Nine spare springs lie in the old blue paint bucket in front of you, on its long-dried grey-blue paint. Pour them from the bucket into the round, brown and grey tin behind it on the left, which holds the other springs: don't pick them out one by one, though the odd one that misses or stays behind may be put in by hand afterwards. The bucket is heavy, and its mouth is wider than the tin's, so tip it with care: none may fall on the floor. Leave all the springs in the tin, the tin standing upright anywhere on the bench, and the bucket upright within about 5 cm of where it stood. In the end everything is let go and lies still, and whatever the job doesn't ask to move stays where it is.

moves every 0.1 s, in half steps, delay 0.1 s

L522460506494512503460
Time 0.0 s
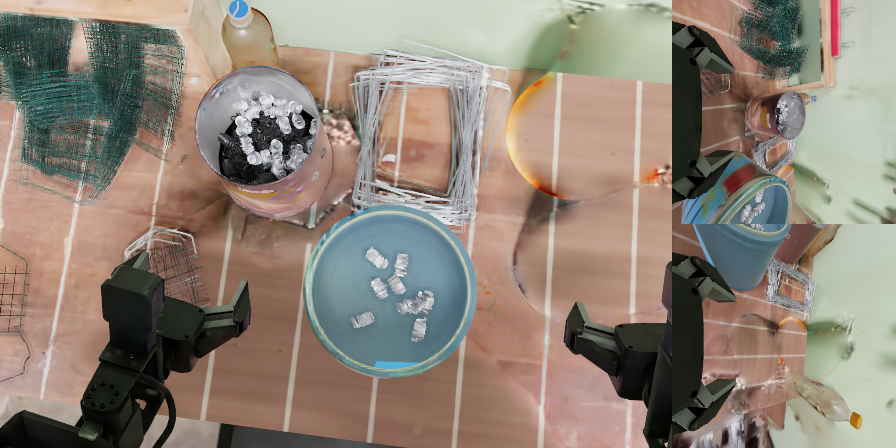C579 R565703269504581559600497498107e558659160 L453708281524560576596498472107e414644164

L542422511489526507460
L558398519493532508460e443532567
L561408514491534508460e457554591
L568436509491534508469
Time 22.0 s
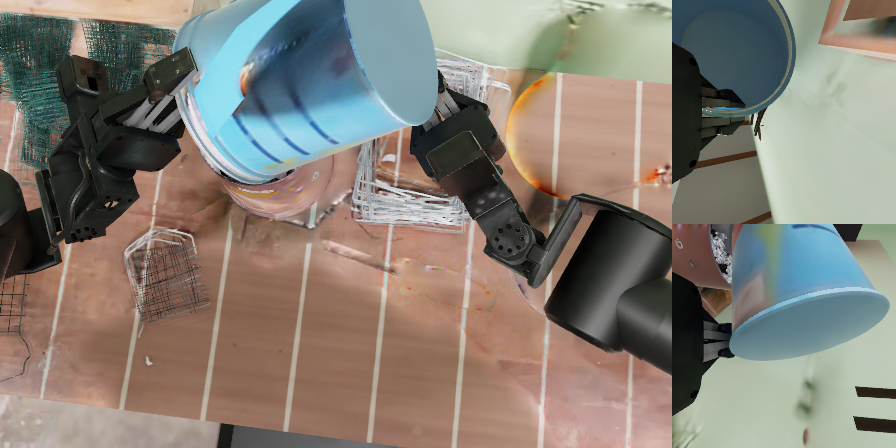C579 R509688329457514589584471545000e596650231 L459664320571443542440420494015e399657232

R488480500503500495500 L496508495497502494490
R488478500 L494508494497502494490
R489480498504498498500 L497508494499502495490
R491484499 L501508494
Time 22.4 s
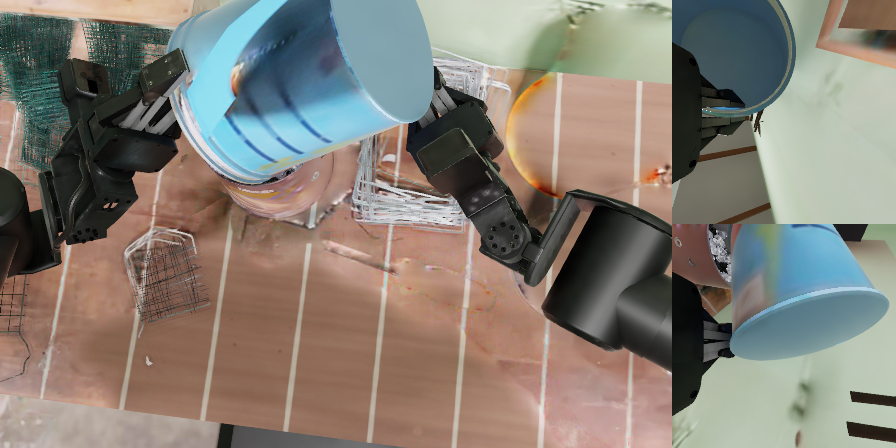C579 R508686329458515589583467545000e597649231 L458664319568440541436423494015e400658233

R493486500 L503506495
R493486500 L503506495
R493486500 L503506495
R493486500 L503506495
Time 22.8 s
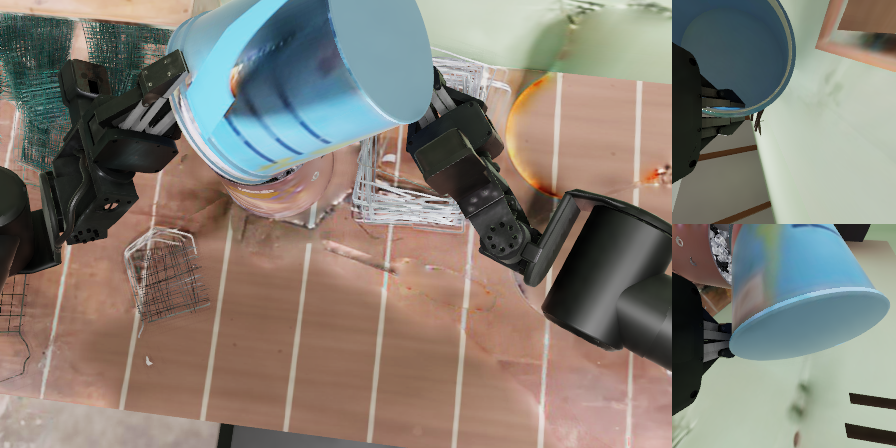C579 R508686329458516589583467545000e597649232 L457665319568440542436423494015e400658234

R493486500 L503504495
R493488500 L503504495
R494490499 L503506495
R496492500 L505506496
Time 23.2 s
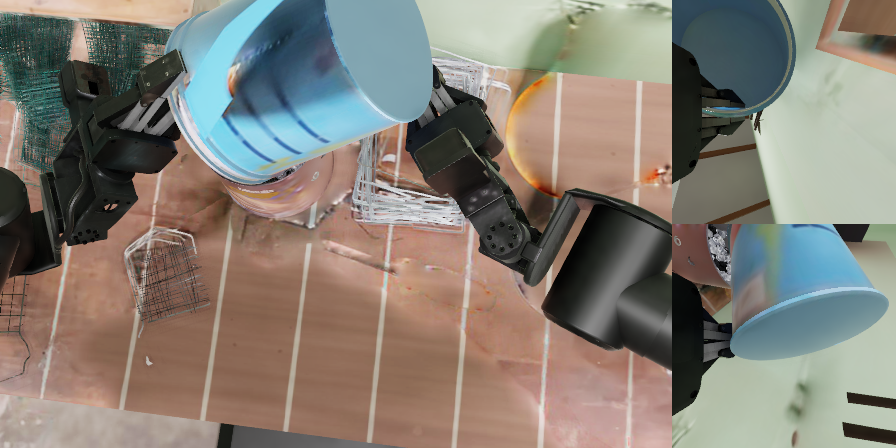C579 R508685329458515590583467545000e597649232 L457664319568439542435424494015e400658233

R496494500 L505506496
R496494500 L505506496
R496494500 L505506496
R496494500 L504506498
R496494500 L504506498
R496494500 L504506498
R496494500 L505504499
R496494500 L505504499
R496494500 L505504499
R500504500499498509500 L517500498499502509490
R506512501499498518500 L528496500497502517490
R508522498498500520500 L532496497498500520490
R506522497498500520500 L530494496498500520490
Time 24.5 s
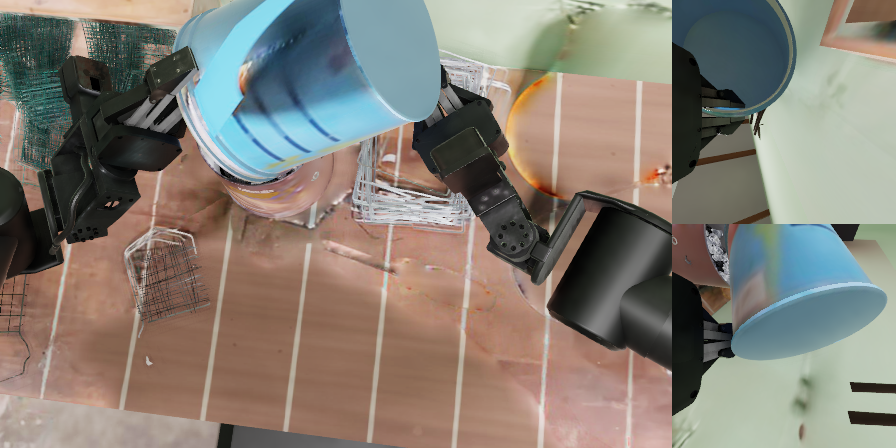C579 R510687330457512589585473545000e597650230 L460663320572444542440420496014e399657232

R501514498499498513500 L520496498499500513490
R501512498499498513500 L520498498499500513490
R503516499499500518500 L525496501499500518490
R504520500498500520500 L528496500500500521490
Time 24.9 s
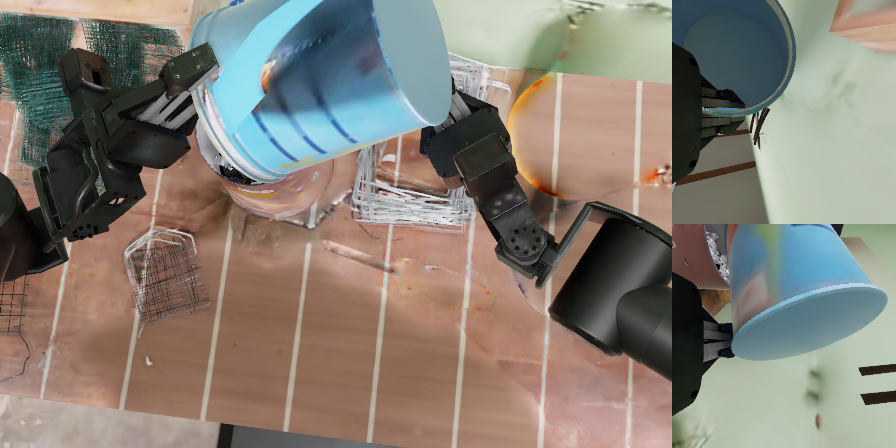C579 R512690330456508589588482545000e594653228 L465662320577453543449414496014e397656229

R503520499499498518500 L528496500498500520490
R503512499499500513500 L521498500499500513490
R500512500499500513500 L520500498499500513490
R502514501500498516500 L525498501499500518490
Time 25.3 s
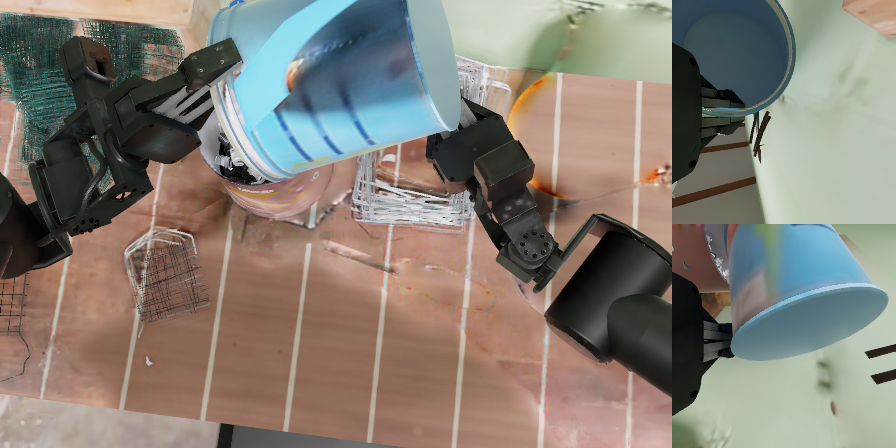C579 R513694330455503589589494545000e590657227 L471660320582463543460408497014e395655227

R503516499499500518500 L528498500499500518490
R504516500498500520500 L528498500499500518490
R500512500498500515500 L521500500498500515490
R502510501499500513500 L521498500498500515490
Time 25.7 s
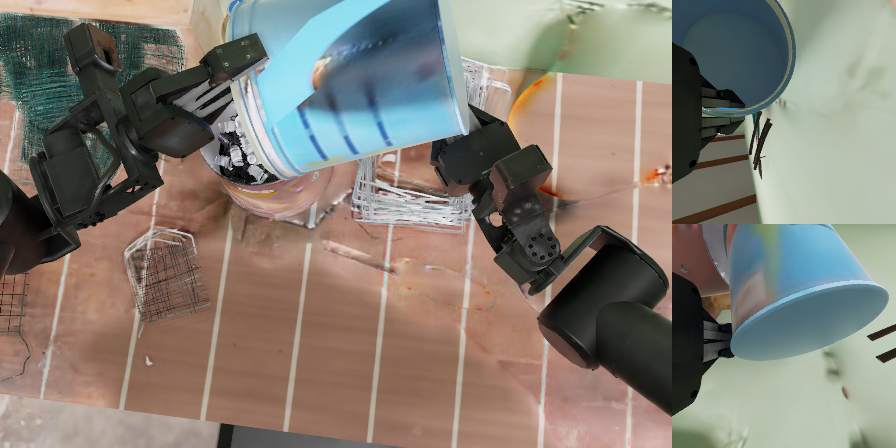C579 R514698330455500589589504545000e586659226 L476659320586472543470405497014e394655226

R503508502500500516500 L522496501498498515490
R504508500502500517500 L527496502498500515490
R504510500500500516500 L526498503497500517490
R503510502498500515500 L524498502497500517490
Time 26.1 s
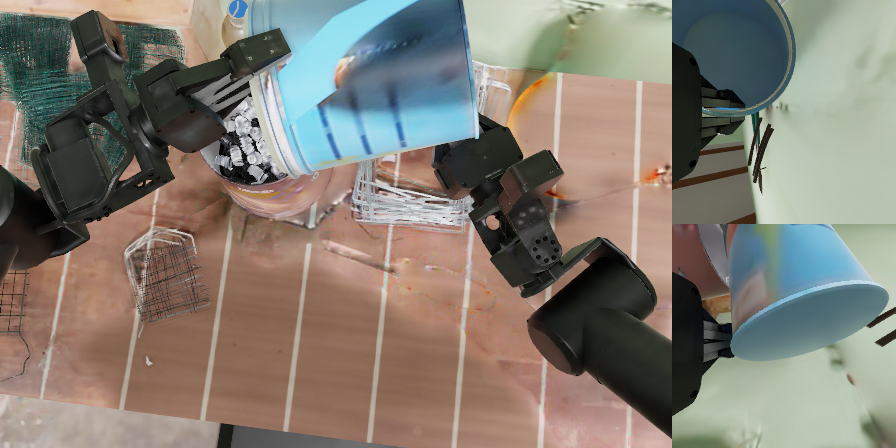C579 R515700330455495589588514545000e581662225 L481658321588482543480402499014e394654226

R505506503500500516500 L524496502500498516490
R505506503500502516500 L527496502500498516490e506506501
R506508501500502516500 L527498502498500515490
R506506501500502516500 L526496503498500515490
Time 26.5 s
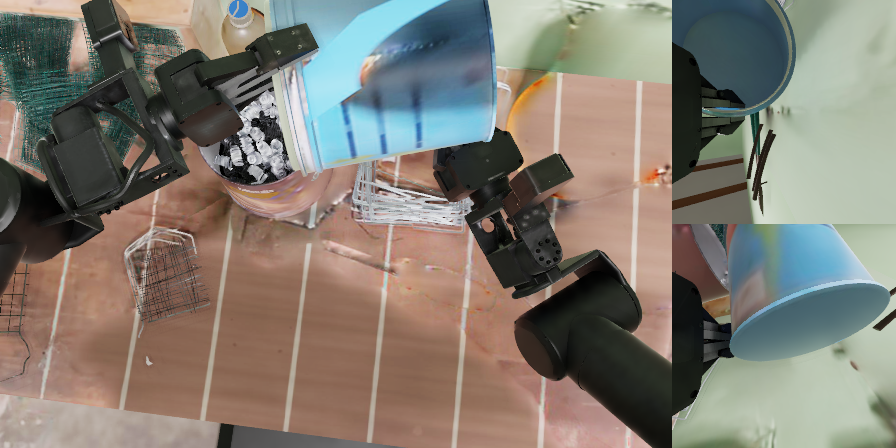C579 R516702329455491589585525545000e575664224 L487656321590493543493400499014e394654227

R508506502499502513500 L525496505497498517490
R506504501499502513500 L525496505497498517490
R506502501498502515500 L525494505498500515490
R506502501498502515500 L525494505500500516490
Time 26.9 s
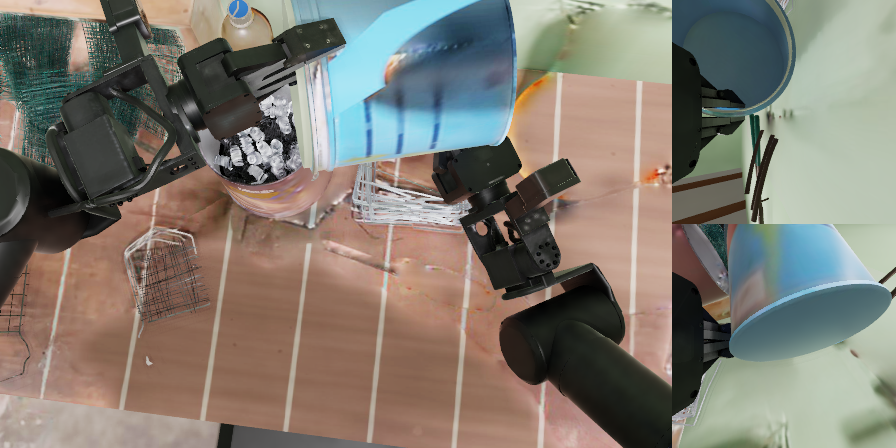C579 R516704329457487589583535545000e570666223 L493654321590504542504400500014e395655229

R508502502498502515500 L525494505500498516490
R506502501496502514500 L525494505498498515490
R506502501498502508500 L513496505498498511490
R506502501497502510500 L513496505498498511490
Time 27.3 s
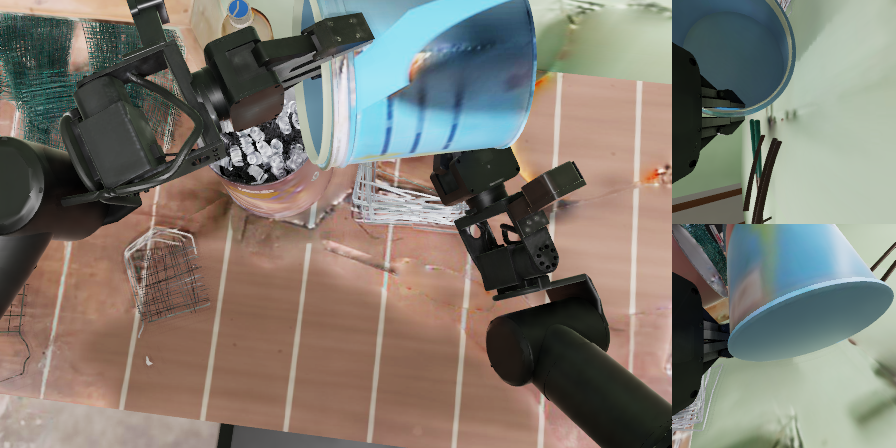C579 R516704329458485590579542544000e567667223 L498653321590512542513401501014e396655232

R506502501495502513500 L518496508499498513490
R505504499495504516500 L526494508498498515490
R504504500496504514500 L525494509498498515490
R504504500495502513500 L521494507499498513490
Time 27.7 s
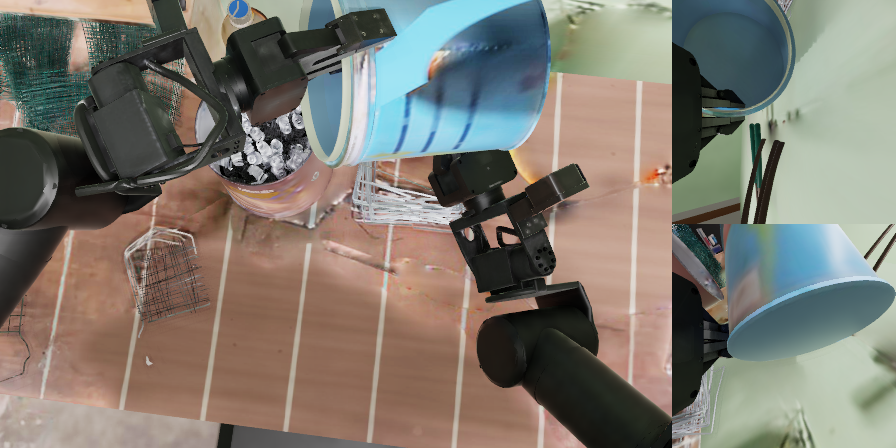C579 R516704329461484591576551542000e566667221 L502652321588521542522402502014e398655236

R504506498494502515500 L520494509501498514490
R504506498494504515500 L520494509500498516490
R502508497492504514500 L519494511499496513490
R504508498492502514500e505500499 L517492510500496512490
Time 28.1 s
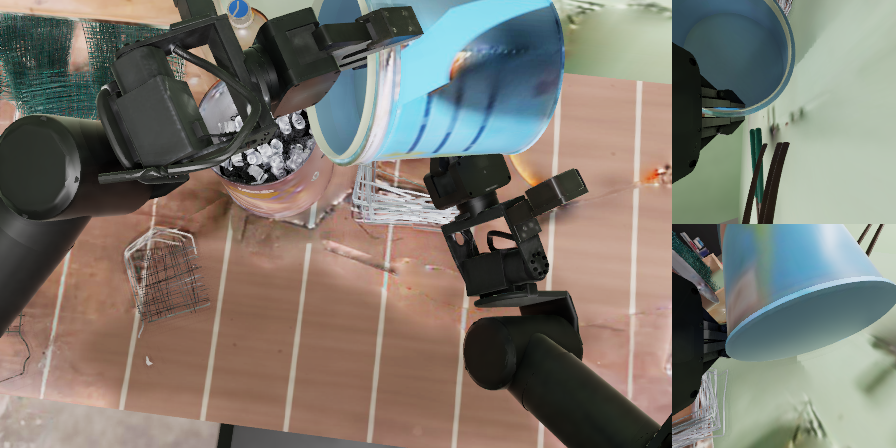C579 R516705328464483592571560538000e564668220 L507651321586530541532405502013e402656241

R502508497493502512500e506498501 L515492511500496512490
R502506497 L506492510501496505490
R502510497494500506500 L505490512501496505490
R501516494491500508500 L506492513500496507490
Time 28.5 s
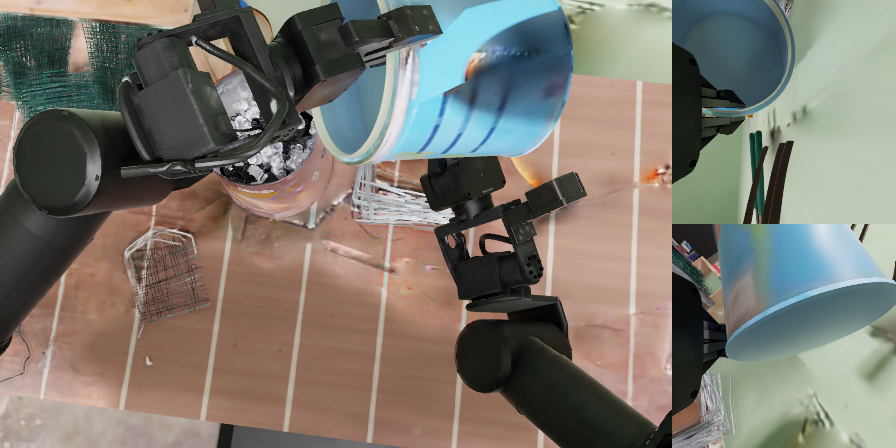C579 R515705328466484593565567535000e564668220 L511651321583537541539408503013e405657245

R500516493491500508500 L507490511500498507490
R501518491491500508500 L506490513501496505490
R501520491491500508500 L506488513501496505490
R501520491492500507500 L506488513
